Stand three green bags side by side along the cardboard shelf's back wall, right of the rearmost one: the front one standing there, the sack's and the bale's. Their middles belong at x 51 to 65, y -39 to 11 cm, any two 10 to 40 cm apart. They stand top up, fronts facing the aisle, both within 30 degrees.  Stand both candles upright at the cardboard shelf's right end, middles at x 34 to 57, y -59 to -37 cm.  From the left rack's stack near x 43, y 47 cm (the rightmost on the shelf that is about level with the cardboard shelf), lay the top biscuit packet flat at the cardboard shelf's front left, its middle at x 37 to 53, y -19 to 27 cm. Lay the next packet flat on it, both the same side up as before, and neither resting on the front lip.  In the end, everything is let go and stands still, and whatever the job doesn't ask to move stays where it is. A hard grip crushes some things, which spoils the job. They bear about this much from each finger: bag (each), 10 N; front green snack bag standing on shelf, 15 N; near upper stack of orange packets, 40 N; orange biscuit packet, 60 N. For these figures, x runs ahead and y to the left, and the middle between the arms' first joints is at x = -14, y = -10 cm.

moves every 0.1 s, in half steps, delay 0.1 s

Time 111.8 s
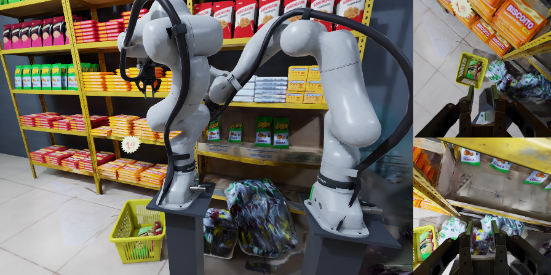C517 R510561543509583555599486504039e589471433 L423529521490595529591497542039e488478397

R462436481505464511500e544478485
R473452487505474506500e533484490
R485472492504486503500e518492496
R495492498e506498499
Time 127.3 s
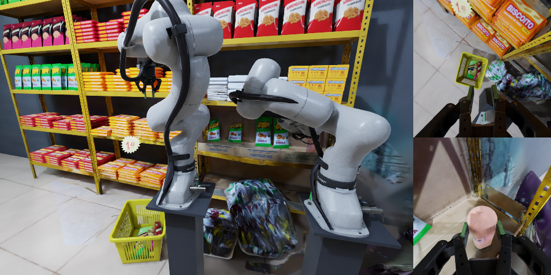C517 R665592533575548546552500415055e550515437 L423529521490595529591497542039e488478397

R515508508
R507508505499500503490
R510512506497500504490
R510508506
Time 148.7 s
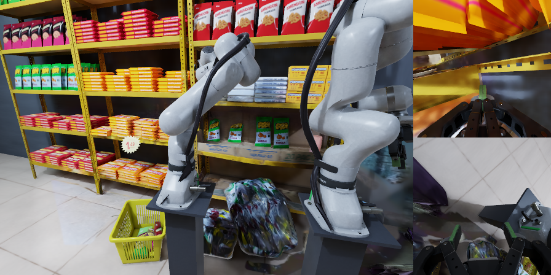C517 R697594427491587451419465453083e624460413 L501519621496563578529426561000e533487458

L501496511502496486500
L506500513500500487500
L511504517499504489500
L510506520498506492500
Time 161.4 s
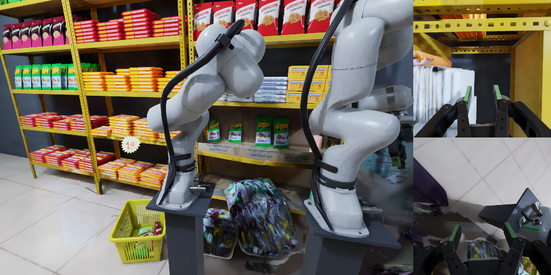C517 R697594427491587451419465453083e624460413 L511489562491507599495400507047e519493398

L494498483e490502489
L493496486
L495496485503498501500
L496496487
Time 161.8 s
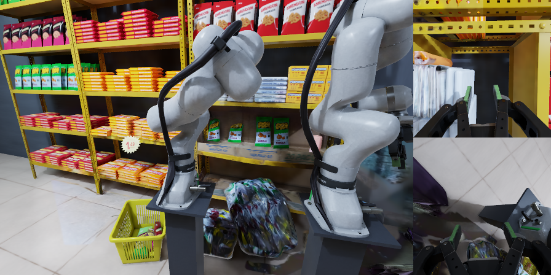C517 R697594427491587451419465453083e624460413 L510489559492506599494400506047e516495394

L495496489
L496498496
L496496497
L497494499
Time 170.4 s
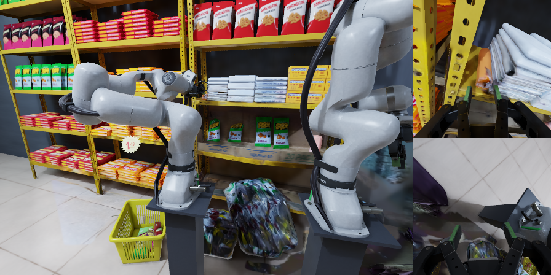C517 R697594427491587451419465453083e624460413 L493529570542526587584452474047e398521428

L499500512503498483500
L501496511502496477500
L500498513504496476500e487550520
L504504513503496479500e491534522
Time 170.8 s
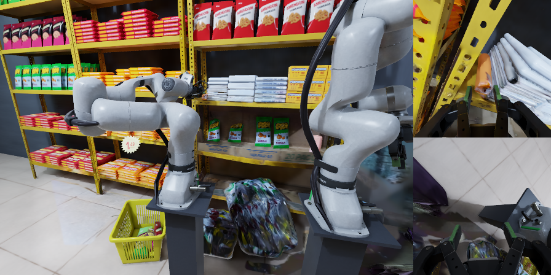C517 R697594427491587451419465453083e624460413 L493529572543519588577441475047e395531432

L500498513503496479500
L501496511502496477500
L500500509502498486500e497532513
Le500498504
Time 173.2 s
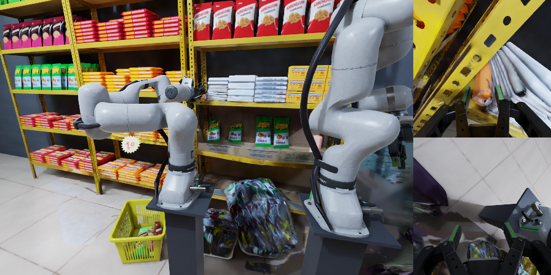C517 R697594427491587451419465453083e624460413 L496530579543511590567430476052e393535442

L504502509
hold
hold
hold
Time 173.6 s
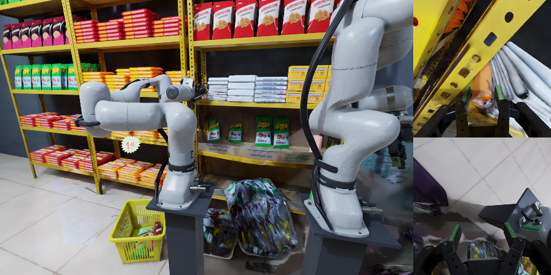C517 R697594427491587451419465453083e624460413 L497530580543511590567430476052e393534444

hold
L500502500500500500490
L502504499500500500490
L502504499500500500486
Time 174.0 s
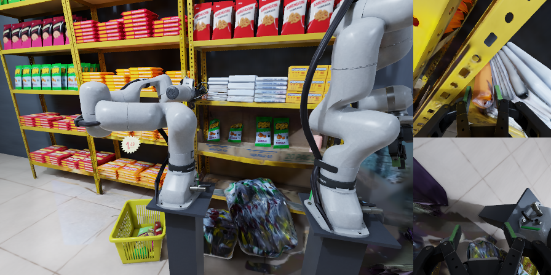C517 R697594427491587451419465453083e624460413 L497531580543511590567430476042e393534444

L504502498500500500494
L502502499498500501489
L503508501498500501494
L501506497498500501492
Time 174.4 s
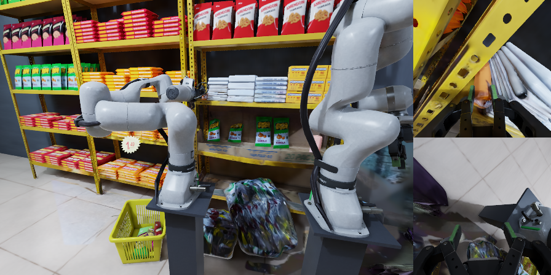C517 R697594427491587451419465453083e624460413 L497530580543510590567430476035e393534443

L499506494498500501493
L496508482498500501495
L494510470
L490510458
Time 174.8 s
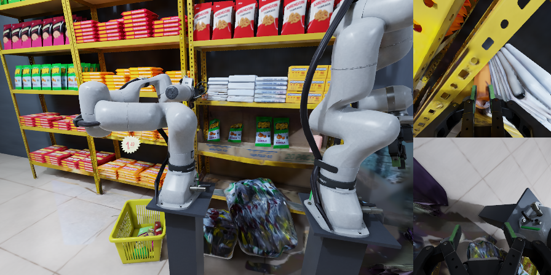C517 R697594427491587451419465453083e624460413 L496529579543510590567430476027e393533441

L486506453
L485500461
L488500468
L495500476
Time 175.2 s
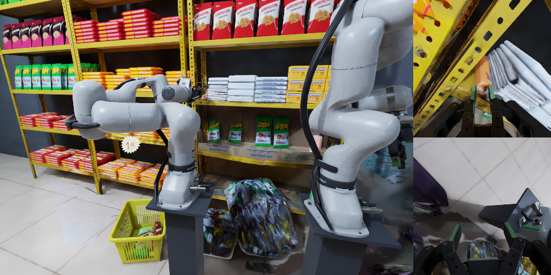C517 R697594427491587451419465453083e624460413 L493530570543510590567430476027e395532431

L496498488
L497498490
L498500487
L495500485
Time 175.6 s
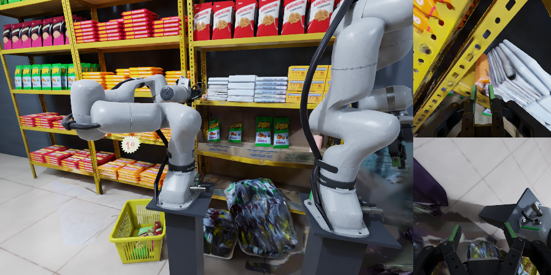C517 R697594427491587451419465453083e624460413 L492530567543510590567430476027e396532426

L492500484
L495500485
L497500486
L498500492
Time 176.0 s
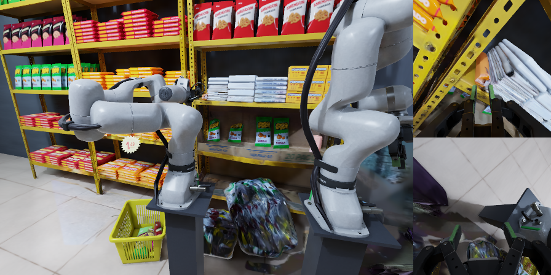C517 R697594427491587451419465453083e624460413 L491530564543510590567430476027e397531422

hold
hold
hold
hold
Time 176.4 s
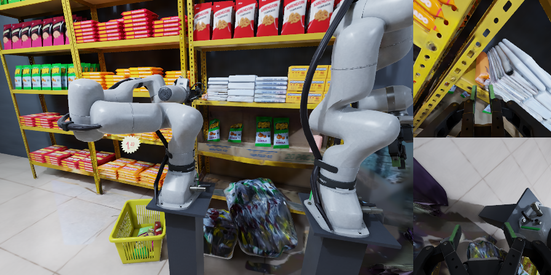C517 R697594427491587451419465453083e624460413 L491530563543511590567430476027e397531421

hold
hold
L504502504499502516495
L510506506497506530495
L512506507495506536493
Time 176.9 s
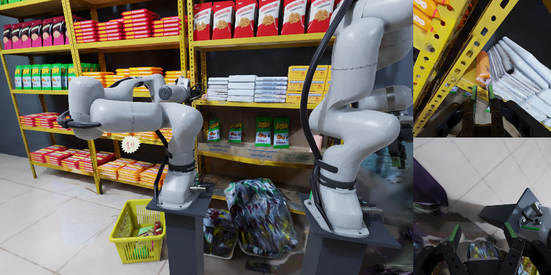C517 R697594427491587451419465453083e624460413 L491531564543514589573436475024e398526421

L511502508497506535500
L509504504498506532493
L506506504498506532500
L507506505497506535493
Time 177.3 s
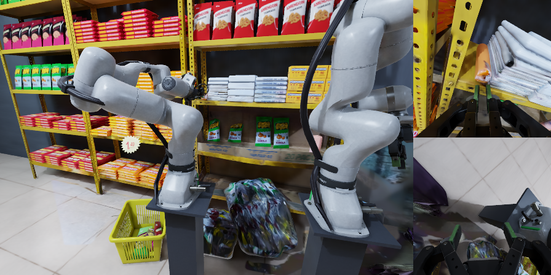C517 R697594427491587451419465453083e624460413 L494532566541528587587459472014e408500424

L507506505497504535500
L507504505496504533492
L506504504498506532500
L506506504499506534493
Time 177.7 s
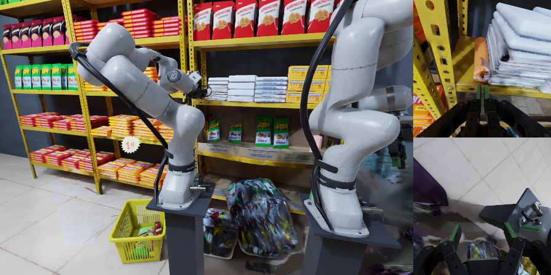C517 R697594427491587451419465453083e624460413 L497534567536539585593480469008e421484425

L507506505497504535500
L510502511497502521495
L508500516498502510500
L503496519
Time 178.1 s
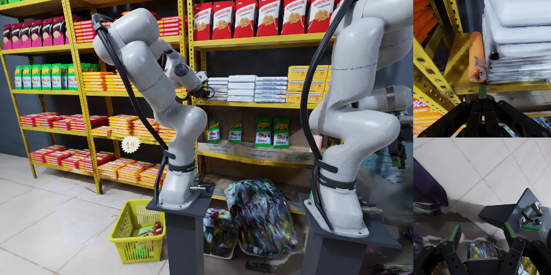C517 R697594427491587451419465453083e624460413 L499535569530547583594499467001e437472427

L496502515
L491500513
L490498512
L487500511
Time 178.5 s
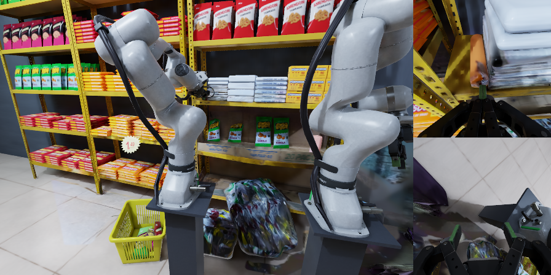C517 R697594427491587451419465453083e624460413 L499535572530547583594499466000e436471430

L489500510
L489500510
L489500510
L489502510
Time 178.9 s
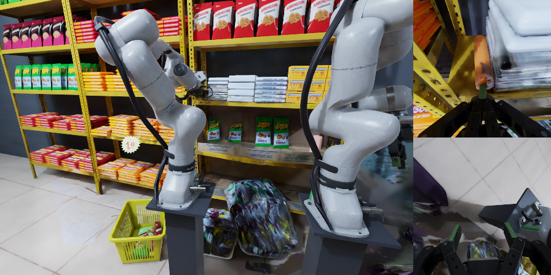C517 R697594427491587451419465453083e624460413 L497535574530547583594499466000e436471432

L489500510
L492500506
L495500503
hold
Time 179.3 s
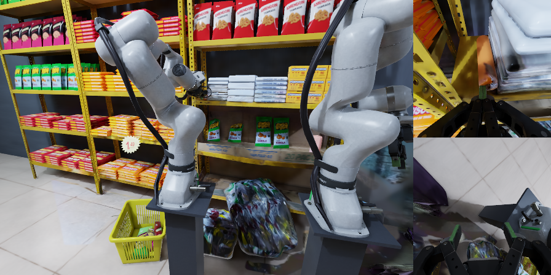C517 R697594427491587451419465453083e624460413 L495535575530547583594499466000e435471433

hold
L502502490
L505504479
L515504477
L522500482
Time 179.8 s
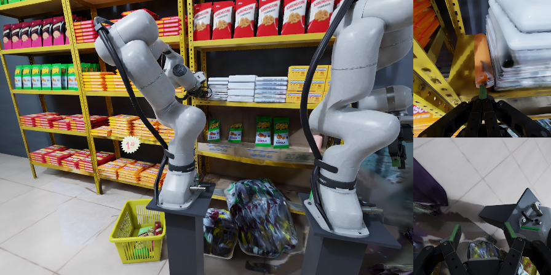C517 R697594427491587451419465453083e624460413 L497536573531547583594499465000e435471432

L523498497
L513498505
L498500510
L494500510
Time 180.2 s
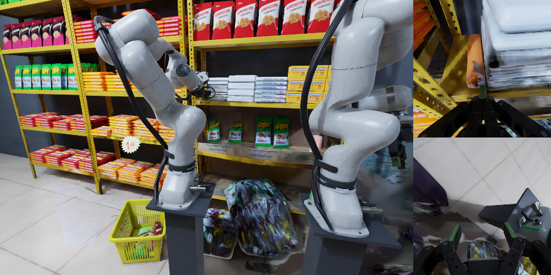C517 R697594427491587451419465453083e624460413 L501535572530547583594500466000e436471431

L490500512
L490500512
L489500510
L491500509
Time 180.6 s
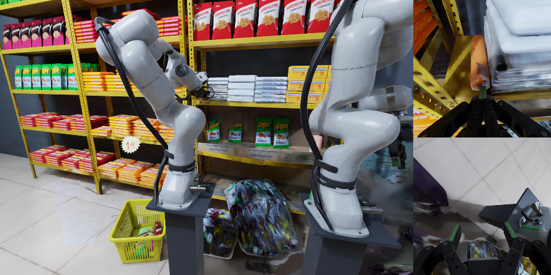C517 R697594427491587451419465453083e624460413 L499535574530547583594499466000e435471433

L489500510
L489500510
L492500506
hold
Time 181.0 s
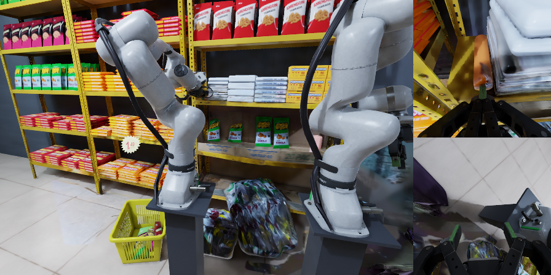C517 R697594427491587451419465453083e624460413 L497535576530547583594499466000e435471434

hold
hold
L497500495500500500514
L495500489500500500507
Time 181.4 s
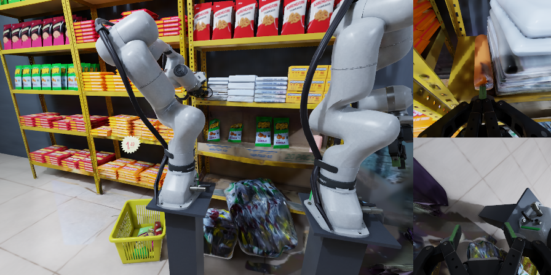C517 R697594427491587451419465453083e624460413 L497535576530547583594499466002e435471434

L492500484
L494498483502498499495
L495498489512496496520
L494498496520494495520
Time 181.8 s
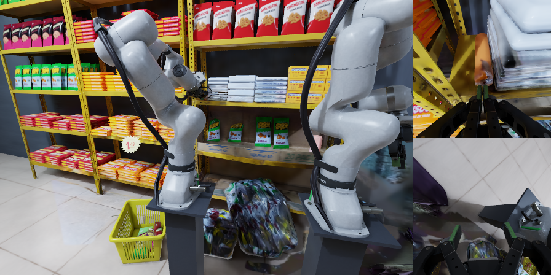C517 R697594427491587451419465453083e624460413 L496535574530546584594500467009e432474432

L495500498522494491536
L493500499521494492526
L496498500513496496517
L501500497505498497508
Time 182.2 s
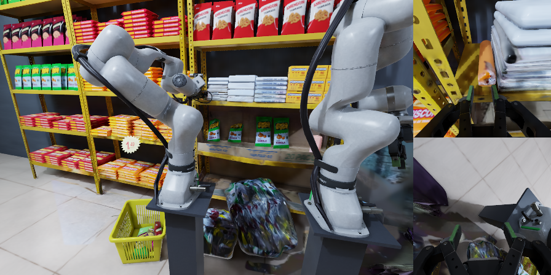C517 R697594427491587451419465453083e624460413 L495535574528532591596499470043e416486430

hold
hold
hold
hold
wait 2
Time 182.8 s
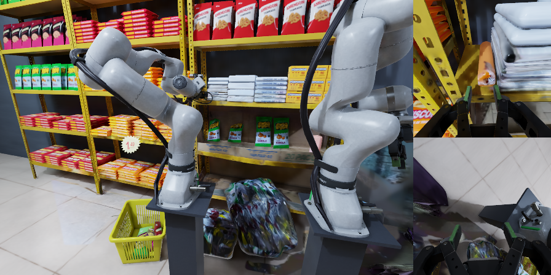C517 R697594427491587451419465453083e624460413 L495535573528530591596499471047e414489430

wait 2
L500494500504500500500
L501488502508500498500
L503486501508502498500
L503488501507502496500
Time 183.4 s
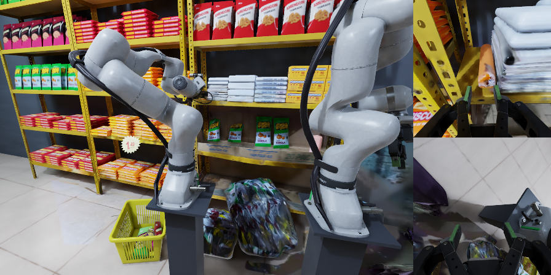C517 R697594427491587451419465453083e624460413 L495533573528527592596500471047e412491429

L501486502510502497500e462546505
L503486501510502497500e459554507
L502492499507502496500
L501490502508502498500
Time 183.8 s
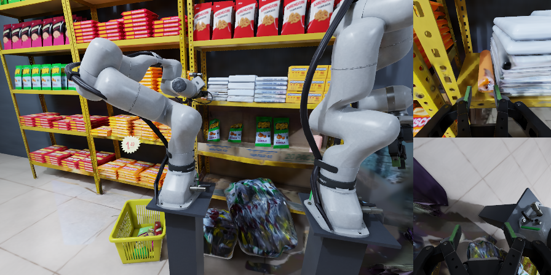C517 R697594427491587451419465453083e624460413 L495530573529521593595499470047e407498430

L504488503508502498500
L504488504507502496500e473542513
L504490507e472544516
L504494507
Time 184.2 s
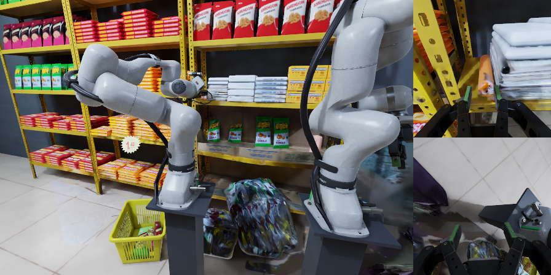C517 R697594427491587451419465453083e624460413 L495527574530516594595499469047e404503431

L504496507
L505492511
L505492511e488518517
L508496512e484526521
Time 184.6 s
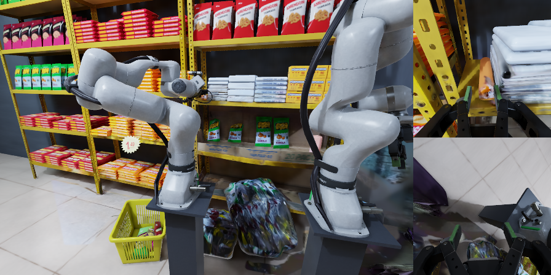C517 R697594427491587451419465453083e624460413 L496526576530516594595500470047e402506433

L506500513
L508500512
L509500513
L510500515e489516528
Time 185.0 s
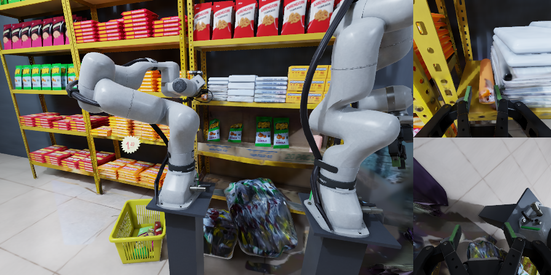C517 R697594427491587451419465453083e624460413 L496526577530516594595500470047e400509436

L510502515e487524527
L511504513
L510504511
L505506506
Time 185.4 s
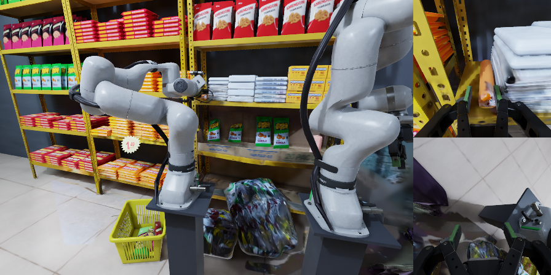C517 R697594427491587451419465453083e624460413 L497526580530516594595499470047e399511440

L502508504e490524512
L499510503e488532508
L495510503
L499514503
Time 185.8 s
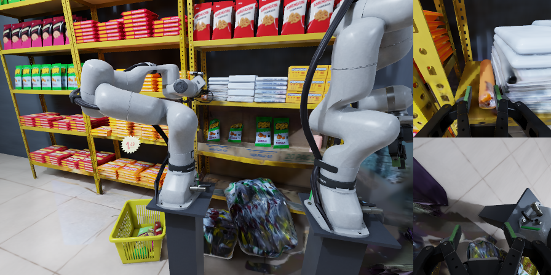C517 R697594427491587451419465453083e624460413 L497527581531516594595499469047e397514441

L501520502
L503522501e491528509
L500500500500500500500
L500500500
